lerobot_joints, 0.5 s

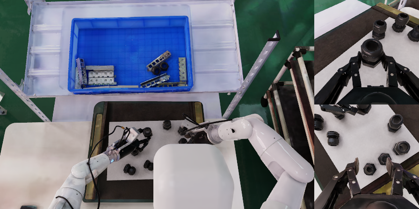R joints 92 -55 -82 67 -83 -58 60, 454 -91 173, 13 45 -88, 84 -53 -14, 54. L joints -48 61 40 -48 58 33 8, 521 76 96, 60 -60 -53, -70 -71 1, 41. Camera 69 30 1441, 41 0 -91, 0 -100 0
{"right_j1.pos": 91.8, "right_j2.pos": -54.9, "right_j3.pos": -82.0, "right_j4.pos": 67.4, "right_j5.pos": -82.8, "right_j6.pos": -57.6, "right_j7.pos": 59.7, "right_grip.pos": 58, "left_j1.pos": -47.7, "left_j2.pos": 60.9, "left_j3.pos": 40.2, "left_j4.pos": -47.5, "left_j5.pos": 57.6, "left_j6.pos": 32.7, "left_j7.pos": 7.6, "left_grip.pos": 43}

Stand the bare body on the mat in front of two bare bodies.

{"right_j1.pos": 101.1, "right_j2.pos": -67.2, "right_j3.pos": -83.8, "right_j4.pos": 50.4, "right_j5.pos": -80.6, "right_j6.pos": -67.9, "right_j7.pos": 77.6, "right_grip.pos": 58, "left_j1.pos": -58.9, "left_j2.pos": 56.7, "left_j3.pos": 56.1, "left_j4.pos": -58.1, "left_j5.pos": 68.1, "left_j6.pos": 29.3, "left_j7.pos": -11.3, "left_grip.pos": 0}
